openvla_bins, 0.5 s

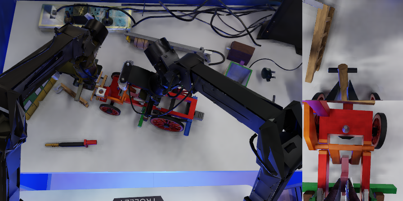R -24 -17 845, -46 23 86, 25 -89 38, 9. L -180 -47 883, -7 38 92, 27 -88 38, 10. Camera 856, 6 -38 -92

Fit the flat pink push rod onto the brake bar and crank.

125 128 129 122 147 119 0 128 128 128 128 128 128 0
